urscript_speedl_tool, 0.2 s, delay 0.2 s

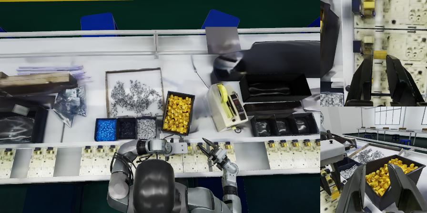R 204 869 143, -73 -11 68, 68 1 73, 28. L 83 963 112, 39 92 0, 2 -1 -100, 16. Camera 1079, 1 94 34, 100 -1 0

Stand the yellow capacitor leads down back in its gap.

speedl(in_tool([0.000, -0.003, -0.001, 0.00, 0.00, 0.00]), a=5) # right
rq_move(166) # right
speedl(in_tool([0.001, 0.000, 0.018, -0.02, 0.02, 0.01]), a=5) # left
rq_move(255) # left
